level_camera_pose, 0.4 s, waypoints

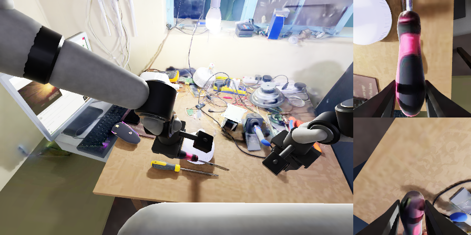R 316 472 262, 5 100 -3, -56 6 83, 30. L -13 440 288, 6 99 12, -26 14 -96, 33. Base. Camera 617, 0 72 70, 100 0 0
R579618315505600497444506583030 L497610322506599512474514404033 B500500500

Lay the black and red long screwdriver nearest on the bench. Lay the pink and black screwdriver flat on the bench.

R577618313504600494461507592000 L495621319506599512486513402000
